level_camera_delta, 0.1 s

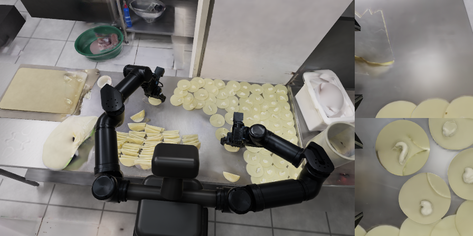R 319 1116 427, 10 99 9, 98 -8 -20, 85. L -107 1110 718, 7 98 18, 93 0 -37, 85. Camera 1148, 2 88 47, 100 -2 0

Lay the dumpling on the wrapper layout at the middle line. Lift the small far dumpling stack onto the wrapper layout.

R507499451500505504496 L500500500500500500496
